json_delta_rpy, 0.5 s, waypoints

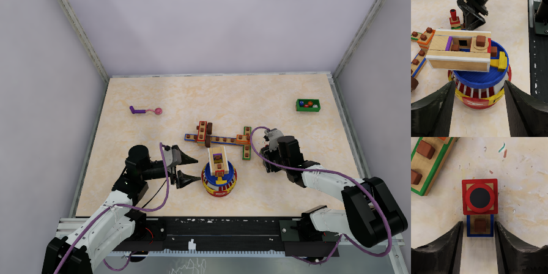R 269 -196 21, 64 28 -72, 40 -92 -1, 39. L 170 89 173, 18 -98 -12, -98 -19 2, 60. Camera -157 25 959, 50 4 -87, 1 -100 -4

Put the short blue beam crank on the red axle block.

{"right": {"position": {"x": 2.6, "y": -0.8, "z": 0.7}, "rotation": {"roll": 0.0, "pitch": -0.5, "yaw": -0.5}, "grip": 0.18}, "left": {"position": {"x": 0.0, "y": 0.0, "z": -0.1}}}
